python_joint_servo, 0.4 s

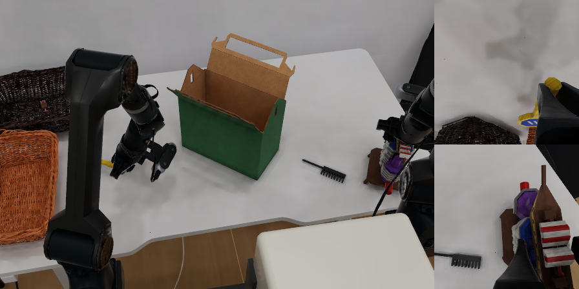R joints -20 86 -14 28 -7 -20, 217 -405 149, 38 -23 -90, -49 -87 1, 50. L joints -24 126 -57 51 31 48, 336 251 54, 20 33 -92, -85 52 0, 14. Camera -399 157 989, 63 -12 -77, -19 -98 0
right.servo_j([-0.350, 1.508, -0.242, 0.495, -0.131, -0.347])
right.gripper.move(0.050)
left.servo_j([-0.419, 2.199, -0.988, 0.883, 0.547, 0.839])
left.gripper.move(0.014)

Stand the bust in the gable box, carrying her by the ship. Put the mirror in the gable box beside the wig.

right.servo_j([-0.349, 1.486, -0.261, 0.448, -0.139, -0.306])
right.gripper.move(0.000)
left.gripper.move(0.000)
